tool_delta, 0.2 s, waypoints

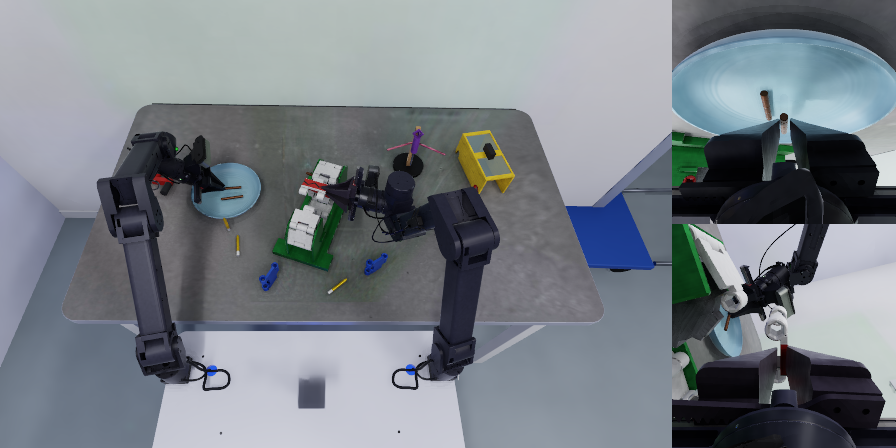R -9 760 566, -97 -2 26, 8 -97 21, 6. L -314 884 661, 67 73 14, -19 -1 98, 7. Camera 928, 2 85 52, 100 -2 0

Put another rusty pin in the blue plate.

R497508497500499501494 L509500507500501500493
